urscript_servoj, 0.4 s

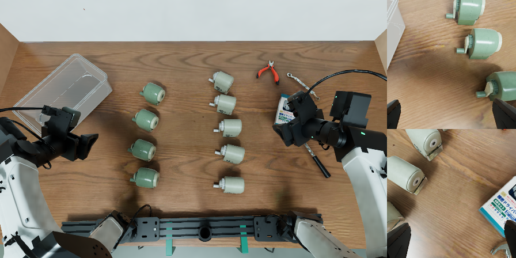R joints -11 72 53 -42 -25 -36, 306 -241 180, 53 33 -78, 52 -86 -1, 80. L joints 42 75 58 -53 39 59, 272 357 202, 63 -28 -72, -40 -92 1, 80. Camera 57 31 795, 35 1 -94, 0 -100 -1
servoj([-0.1974, 1.2554, 0.9225, -0.7307, -0.4369, -0.6286]) # right
rq_move(35) # right
servoj([0.7265, 1.3150, 1.0197, -0.9320, 0.6881, 1.0316]) # left
rq_move(35) # left

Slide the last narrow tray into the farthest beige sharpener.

servoj([0.7422, 1.3005, 1.0058, -0.9479, 0.6951, 1.0469]) # left
rq_move(33) # left
